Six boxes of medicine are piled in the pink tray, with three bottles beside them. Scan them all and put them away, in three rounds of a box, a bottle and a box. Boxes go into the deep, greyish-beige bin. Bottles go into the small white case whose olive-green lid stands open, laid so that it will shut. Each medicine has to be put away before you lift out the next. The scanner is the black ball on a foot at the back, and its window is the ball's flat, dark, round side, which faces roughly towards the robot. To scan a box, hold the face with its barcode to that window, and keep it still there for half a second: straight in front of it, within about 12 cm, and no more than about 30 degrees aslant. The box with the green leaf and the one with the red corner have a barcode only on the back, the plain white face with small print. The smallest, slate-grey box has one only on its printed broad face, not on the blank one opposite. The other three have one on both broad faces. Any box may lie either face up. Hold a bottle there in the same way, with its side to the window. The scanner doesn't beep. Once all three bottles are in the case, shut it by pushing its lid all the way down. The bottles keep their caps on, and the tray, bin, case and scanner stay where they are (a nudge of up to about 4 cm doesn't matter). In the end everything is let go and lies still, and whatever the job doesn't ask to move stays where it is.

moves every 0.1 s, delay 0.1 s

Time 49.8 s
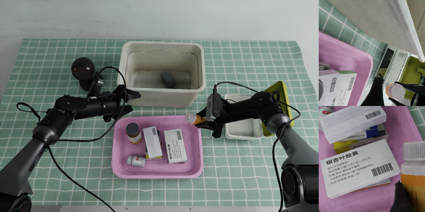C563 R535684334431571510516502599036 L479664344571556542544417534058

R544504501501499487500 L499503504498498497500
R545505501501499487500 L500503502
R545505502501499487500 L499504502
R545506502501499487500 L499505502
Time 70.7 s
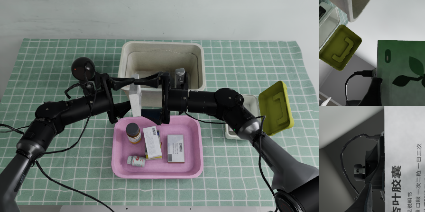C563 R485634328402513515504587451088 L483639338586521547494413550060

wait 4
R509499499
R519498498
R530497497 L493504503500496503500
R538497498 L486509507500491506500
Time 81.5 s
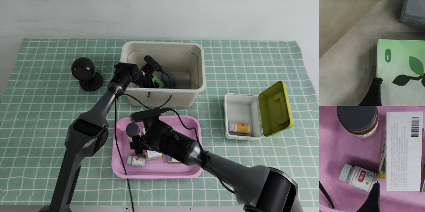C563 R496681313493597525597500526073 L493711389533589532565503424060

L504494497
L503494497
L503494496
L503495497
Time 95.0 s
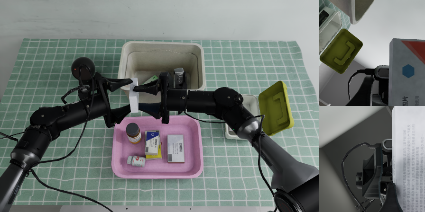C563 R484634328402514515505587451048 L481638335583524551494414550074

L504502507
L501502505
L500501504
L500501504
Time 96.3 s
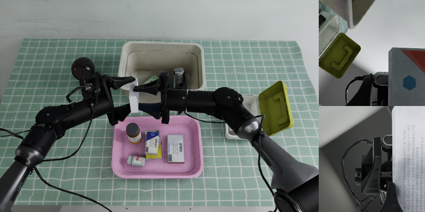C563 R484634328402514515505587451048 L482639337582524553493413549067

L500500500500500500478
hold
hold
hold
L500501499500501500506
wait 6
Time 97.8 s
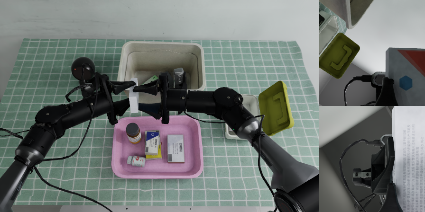C563 R484634328402514515505587451052 L482638337582523553493413549042

R500500500500500500514
hold
R500502499
R500502499
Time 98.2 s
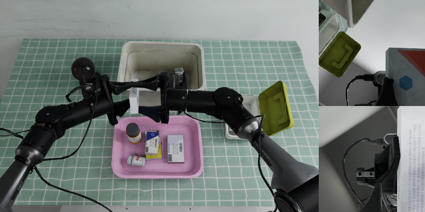C563 R484634328402513515504587452070 L483639337582523552493413549042

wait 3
R510501499
R519499497
R531497495 L491505505499494503500
R538494493 L483510508499489506500
R538502490504499498500 L474516512499484509500
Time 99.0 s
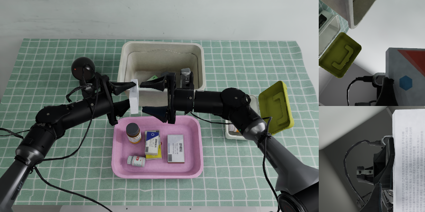C563 R490634328402514516504587451070 L482640338581525553494414550042

R535512488507499496500 L468517514500481511500
R526525487512499493500 L465518515501480512500
R519532487516499491500 L464518515501479512500
R512537488518499489500 L463518515502479512500
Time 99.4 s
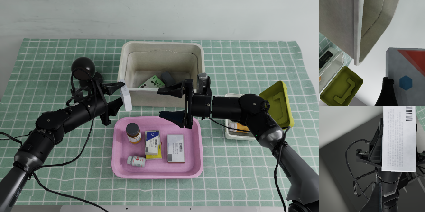C563 R501639325403518517509590457070 L472647342564535568494414550042

R509538490519500489500 L463517515502479512500
R507539493519501488500 L463516515503480512500
R505540493519501488500 L462516515503480511500
R504539493518500488500 L462517515504480511500
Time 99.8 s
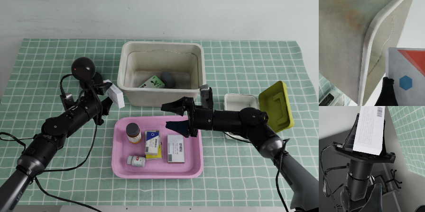C563 R504652322406527521522594474070 L460655347542542581494413548042

R503539493518500488500 L463518515504480511500
R502536493517500489500 L463521516504481511500
R502533494517500489500 L463522516504482511500
R502520496512500493500 L464522516505482511500
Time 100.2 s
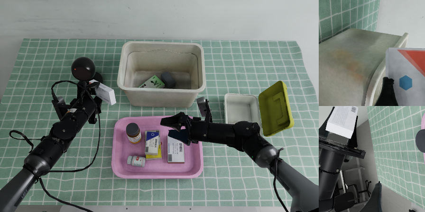C563 R505666319411537525536593491070 L448661352518543589494411544042

R501508499507500497500 L464521516505483511500
R500500500503500500500 L464520515506483510500
R500498499 L464519515507484510500
R500498499 L463519514507484510500
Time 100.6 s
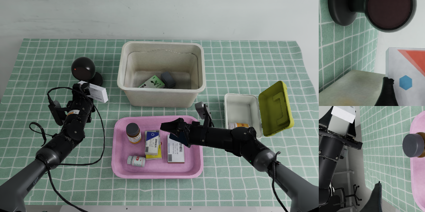C563 R505670319412539528540592498070 L437670356496540592496408540042

R500498499 L464518514508485510500
R499498499 L474510510506490507500
L476508509506491506500
L478507508506491506500
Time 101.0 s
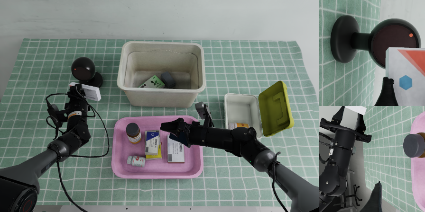C563 R505670319412539528540592498070 L427676360480534592498406534042

L478508508506491506500
L482506506505493505500
L485504505504495505500
L487502505504496504500
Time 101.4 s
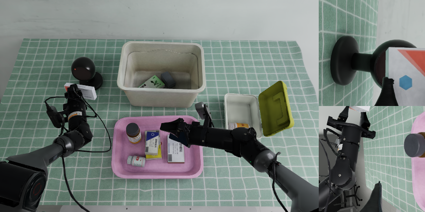C563 R505670319412538528540592499070 L422680362471529591500405531042

L488502504504496504500
L489501504504496504500
L490500504503497504500
L490500504503497503500
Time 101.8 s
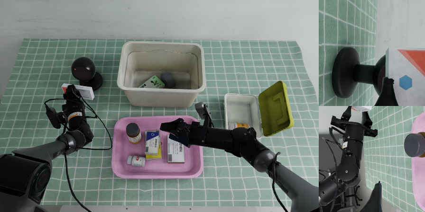C563 R505670319412538528540592499070 L418682363466527590501404529042

L491499505504497503500
L493497505504498502500
L495495505503499502500
L497494504503499502500
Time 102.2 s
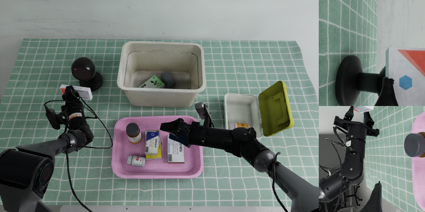C563 R505670319412538528540592499070 L416684363463525589502404528042

L498493504503500502500
L499494504503500502500
L499494503
L499495503
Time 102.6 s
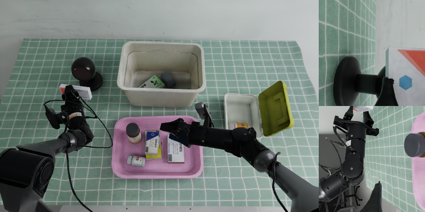C563 R505670319412538528540592499070 L416684364463524590503404527042

L499496502
L499498501
hold
hold
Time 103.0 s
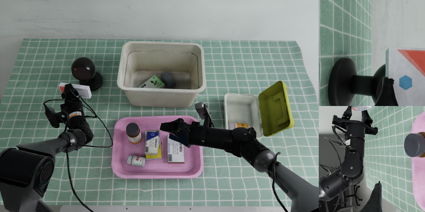C563 R505670319412538528540592499070 L416683364463522590504403525042

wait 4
L507493503499504501500
L514487506498508503500
L523478509496512505500
L528471511496516506500
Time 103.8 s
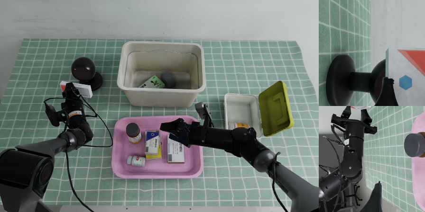C563 R505670319412538528540592499070 L418681365466522591506404526042

L532468512495518507500
L534468512495519508500
L534468511495519508500
L534469510495519508500
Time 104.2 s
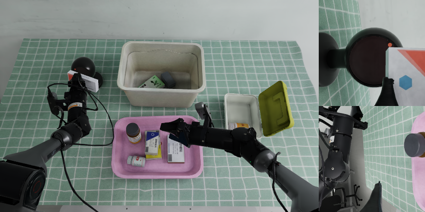C563 R505670319412538528540592499070 L427671370481524595518406528042

L535469510495519508500
L535470510495519509500
L536472510496519510500
L537473509496519511500
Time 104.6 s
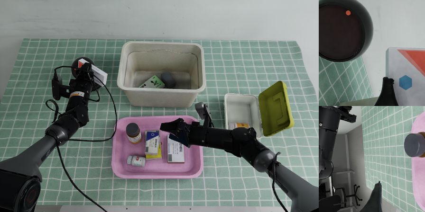C563 R505670319412538528540592499070 L437662374498528596531409527042

L540478510496519513500
L542481510497520514500
L545490510496520516500
L547501510495520517500
